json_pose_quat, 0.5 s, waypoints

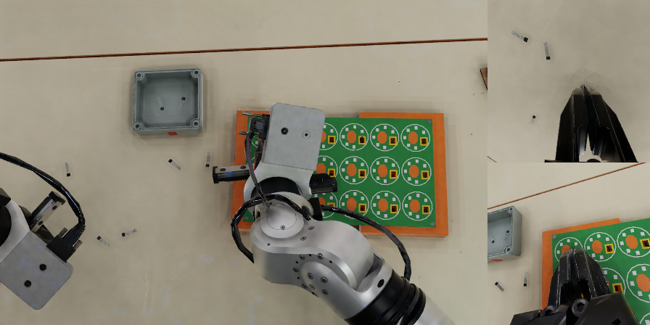R 363 16 36, 76 9 -64, 11 -99 -1, 1. L 252 257 28, -2 -18 -98, -73 67 -11, 2. Camera 163 -12 690, 26 9 -96, 1 -100 -8
{"right": {"position": [0.363, 0.016, 0.036], "rotation": [0.028, -0.905, -0.048, -0.421], "gripper": 0.001}, "left": {"position": [0.252, 0.257, 0.028], "rotation": [0.043, 0.397, -0.913, 0.079], "gripper": 0.002}}

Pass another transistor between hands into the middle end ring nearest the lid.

{"right": {"position": [0.365, 0.015, 0.033], "rotation": [0.025, -0.905, -0.050, -0.421], "gripper": 0.010}, "left": {"position": [0.258, 0.228, 0.058], "rotation": [-0.030, 0.219, -0.967, 0.129], "gripper": 0.000}}
